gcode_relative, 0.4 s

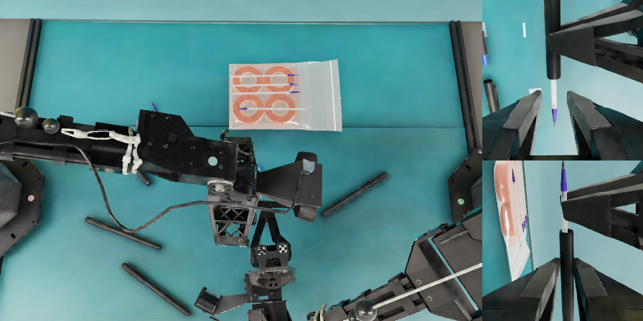R -32 -30 104, 100 10 1, -1 1 100, 9. L -20 9 114, 0 -11 -99, -100 5 -1, 19. Camera -167 7 801, 30 0 -95, 1 -100 0

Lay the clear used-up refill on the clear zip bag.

T1 G91 G1 X0.0 Y0.0 Z0.0 A0.0 B0.0 C0.0 S0.0
T2 G91 G1 X-0.7 Y0.3 Z0.0 A0.0 B0.0 C0.0 S20.1
